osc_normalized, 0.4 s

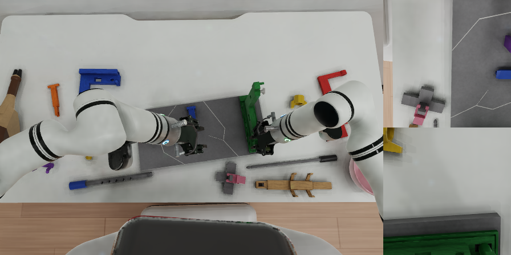R 278 -158 67, -2 25 -97, -99 -11 0, 21. L 275 -5 163, 6 -46 -89, 99 13 0, 38. Camera 145 3 861, 22 1 -98, -2 -100 -2

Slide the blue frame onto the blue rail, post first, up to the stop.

[-0.004, -0.015, 0.078, 0.001, 0.004, -0.001, 0.19, 0.013, 0.044, -0.011, 0.024, -0.036, -0.053, -0.29]
